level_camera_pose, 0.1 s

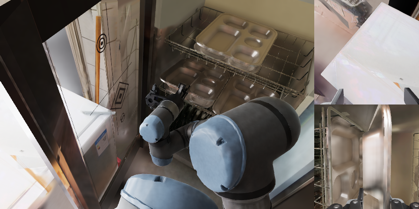R 171 639 656, 47 22 85, 11 -97 20, 31. L -466 407 279, -9 88 47, 99 1 16, 87. Camera 1019, 6 75 66, 100 -8 0
R543660414547522585511403520031 L384602320491588547599501516087

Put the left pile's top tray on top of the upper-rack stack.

R542656410547524585512403521000
